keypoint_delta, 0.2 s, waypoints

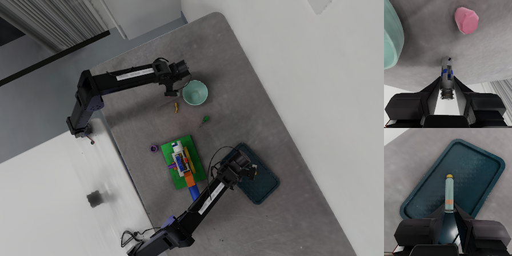R 225 914 -95, 50 86 -6, -24 6 -97, 19. L -97 876 366, -1 87 49, -100 0 -2, 26. Camera 936, 0 99 11, 100 0 0

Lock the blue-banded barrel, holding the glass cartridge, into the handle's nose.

R487454490487505492501501528 L489451488533508485480506486
